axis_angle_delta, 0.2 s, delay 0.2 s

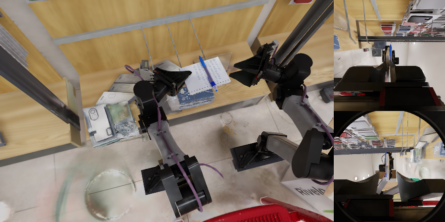R 266 -101 414, 60 80 -1, -3 1 -100, 56. L 288 69 415, 61 -79 -1, 2 0 100, 9. Camera -81 225 1076, 35 -8 -93, -23 -97 0

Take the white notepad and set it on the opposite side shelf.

right position: 0.3 3.2 1.1; rotation: -0.11 -0.99 0.08 2.6; gripper: 5.0
left position: 0.0 0.1 0.2; rotation: -0.34 -0.49 0.80 0.3; gripper: 0.0
